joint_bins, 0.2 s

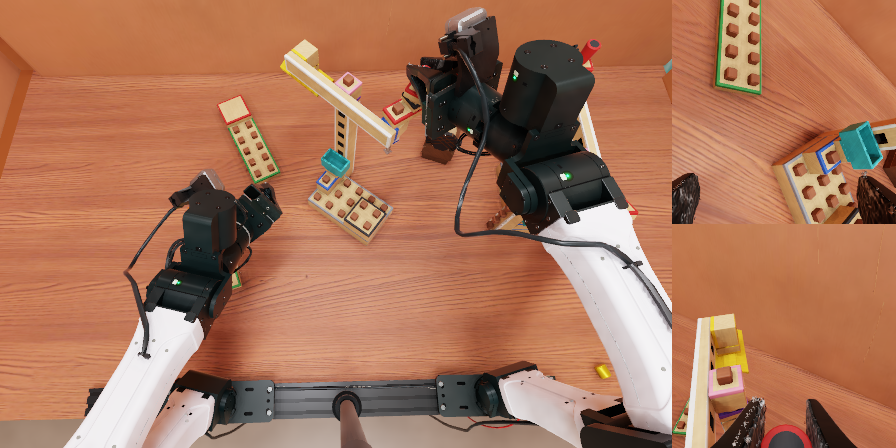R joints 15 81 80 -16 -16 -5, 427 -89 379, 82 49 -28, 51 -86 0, 17. L joints -14 63 38 -13 -3 -50, 331 173 170, 78 -15 -60, 32 -74 59, 79. Camera 60 34 796, 34 -1 -94, -3 -100 0

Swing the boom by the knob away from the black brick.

133 124 124 127 127 128 36 137 134 129 118 127 146 213
